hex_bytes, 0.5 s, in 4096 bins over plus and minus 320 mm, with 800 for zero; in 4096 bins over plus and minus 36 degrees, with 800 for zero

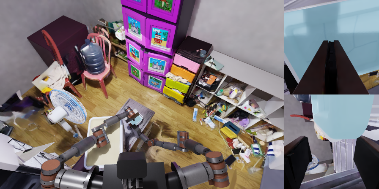R -115 1470 583, -64 33 69, 23 94 -24, 43. L -89 1445 644, 14 98 11, 83 -18 54, 0. Camera 1548, 0 84 54, 100 0 0

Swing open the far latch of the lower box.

7CD83C81B800800800625800800800800800800FFF
